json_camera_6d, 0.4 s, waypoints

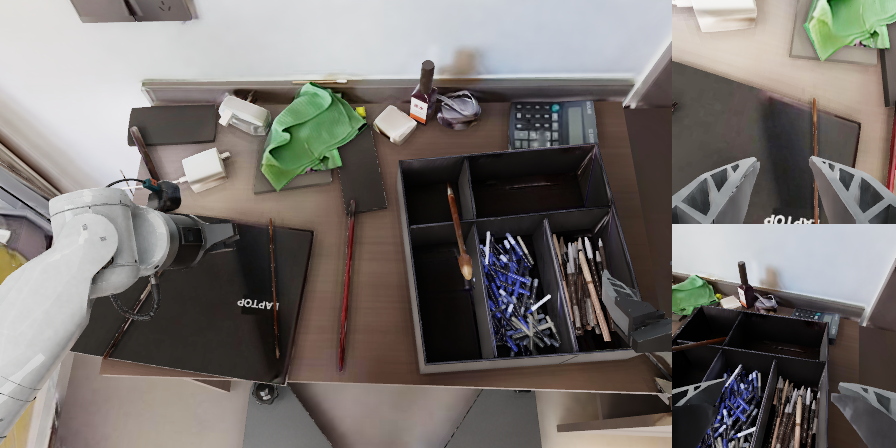R 344 56 606, -17 -50 85, 97 -25 4, 79. L -170 28 810, 31 3 95, 93 -23 -30, 35. Camera 843, -7 -37 -93
{"right": {"position": [0.344, 0.056, 0.606], "rotation": [-0.194, -0.827, -0.528, 0.967, -0.253, 0.040], "gripper": 0.079}, "left": {"position": [-0.170, 0.028, 0.810], "rotation": [-0.206, -0.973, 0.104, 0.927, -0.228, -0.298], "gripper": 0.035}}

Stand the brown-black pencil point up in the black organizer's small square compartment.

{"right": {"position": [0.344, 0.056, 0.606], "rotation": [-0.194, -0.827, -0.528, 0.967, -0.253, 0.040], "gripper": 0.079}, "left": {"position": [-0.252, 0.036, 0.835], "rotation": [0.261, -0.965, 0.005, 0.934, 0.251, -0.253], "gripper": 0.034}}
